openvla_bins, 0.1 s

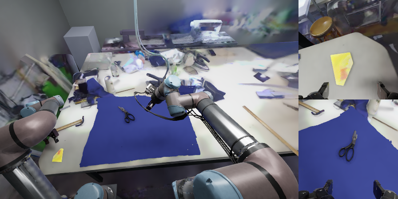R 0 43 892, -38 42 82, 51 -64 57, 75. L -705 319 962, 27 94 23, -94 21 27, 87. Camera 969, -2 -67 -74

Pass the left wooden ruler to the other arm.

128 128 128 128 128 128 217 120 123 133 143 139 134 255
